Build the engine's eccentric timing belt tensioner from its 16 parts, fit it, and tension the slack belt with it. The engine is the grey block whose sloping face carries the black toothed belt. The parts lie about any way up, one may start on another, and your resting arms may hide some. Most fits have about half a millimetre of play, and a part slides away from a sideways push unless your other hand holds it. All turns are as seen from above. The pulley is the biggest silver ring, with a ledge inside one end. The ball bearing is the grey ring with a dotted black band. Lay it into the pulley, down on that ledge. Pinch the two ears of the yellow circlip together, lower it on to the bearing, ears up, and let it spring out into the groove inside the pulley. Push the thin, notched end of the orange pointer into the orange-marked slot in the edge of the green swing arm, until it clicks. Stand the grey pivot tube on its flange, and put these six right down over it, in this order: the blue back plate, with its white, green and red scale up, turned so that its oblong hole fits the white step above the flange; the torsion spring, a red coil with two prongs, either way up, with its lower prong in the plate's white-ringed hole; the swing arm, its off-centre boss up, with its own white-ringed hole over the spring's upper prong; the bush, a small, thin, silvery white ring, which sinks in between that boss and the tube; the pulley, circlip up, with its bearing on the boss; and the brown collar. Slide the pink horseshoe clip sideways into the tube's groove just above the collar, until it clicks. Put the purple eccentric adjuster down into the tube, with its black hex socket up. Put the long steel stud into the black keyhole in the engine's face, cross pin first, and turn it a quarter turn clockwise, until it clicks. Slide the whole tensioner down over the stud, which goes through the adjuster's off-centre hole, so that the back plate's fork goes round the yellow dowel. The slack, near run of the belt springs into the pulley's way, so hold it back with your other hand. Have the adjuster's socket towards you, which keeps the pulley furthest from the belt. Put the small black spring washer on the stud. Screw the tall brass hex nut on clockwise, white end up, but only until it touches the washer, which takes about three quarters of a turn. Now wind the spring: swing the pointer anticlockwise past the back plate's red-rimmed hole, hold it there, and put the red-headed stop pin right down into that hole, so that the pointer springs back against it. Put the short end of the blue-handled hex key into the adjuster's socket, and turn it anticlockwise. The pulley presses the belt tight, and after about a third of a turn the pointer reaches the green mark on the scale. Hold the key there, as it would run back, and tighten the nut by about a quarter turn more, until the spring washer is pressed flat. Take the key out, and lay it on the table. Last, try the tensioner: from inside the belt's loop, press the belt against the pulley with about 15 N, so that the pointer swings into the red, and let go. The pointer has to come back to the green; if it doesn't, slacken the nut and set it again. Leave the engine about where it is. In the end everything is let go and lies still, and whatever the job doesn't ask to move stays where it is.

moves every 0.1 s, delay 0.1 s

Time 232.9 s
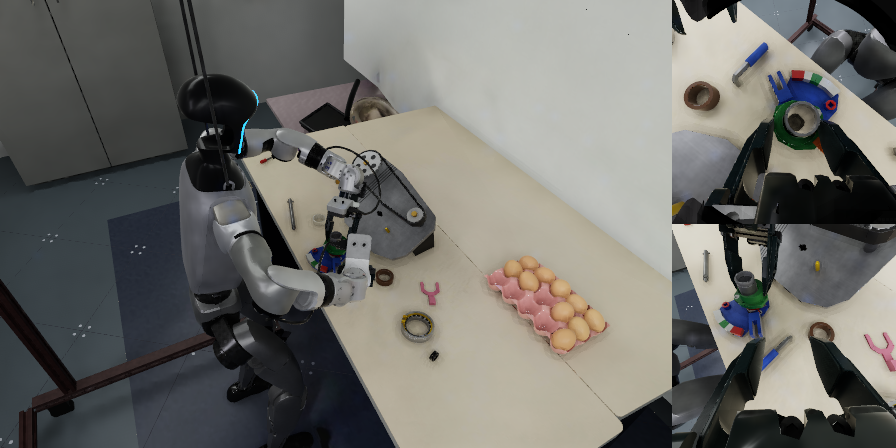C542 R509695428509556583599502488047e474642369 L498705456477578442408503540048e466654497

L501499499499496500490
L500499499499496500490
L500498499499496500490
L500498498499496501490
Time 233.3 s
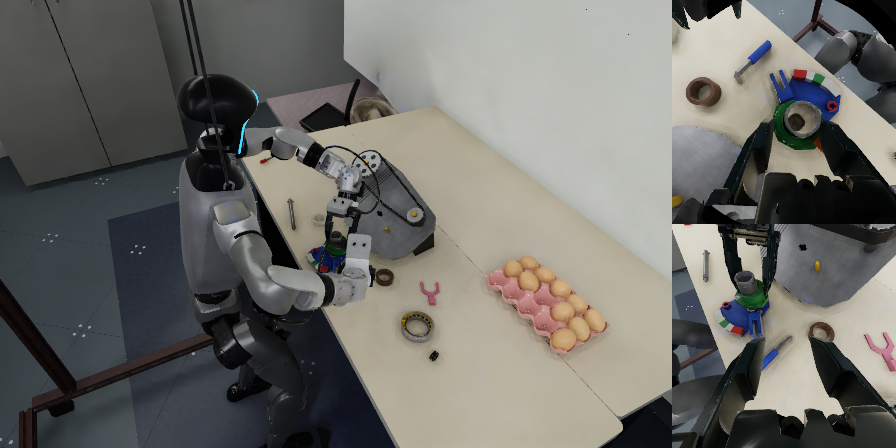C542 R509695428509556583599502488047e474642369 L498705456480578441407503536048e465654498

L500498498499496501490
L501499499499498500490
L500499499499501500490
L501500499499503500490
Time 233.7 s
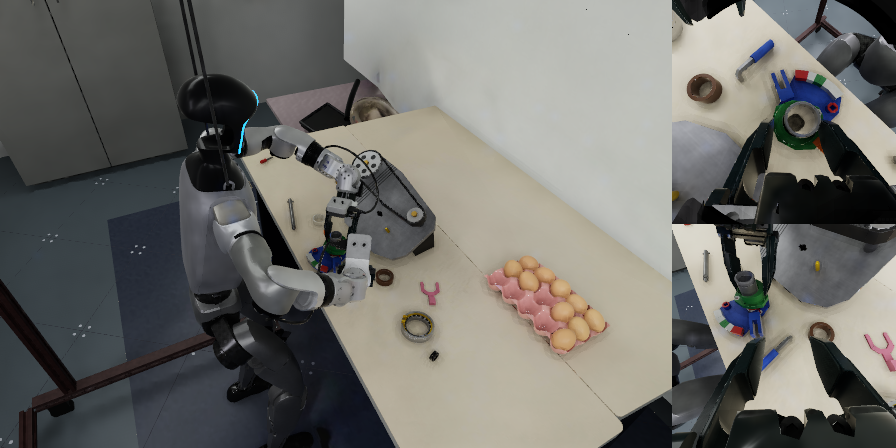C542 R509695428509556583599502488047e474642369 L498705456481578441406503533048e465654499

L500500498500504500490
L500501499500504500490
L500501499500504500490
hold
